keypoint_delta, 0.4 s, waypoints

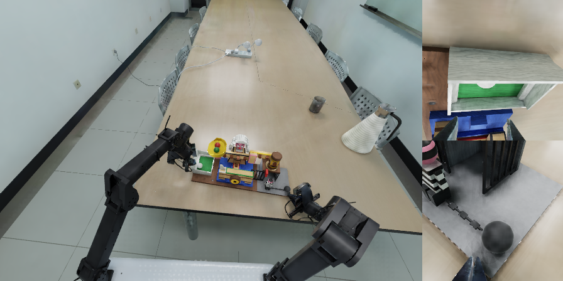R 378 788 380, -41 50 76, 87 -3 49, 0. L -66 727 535, 35 91 21, -4 -21 98, 38. Camera 820, 1 74 67, 100 -2 0

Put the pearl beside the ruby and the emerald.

R500500500 L504513503496500506498502498
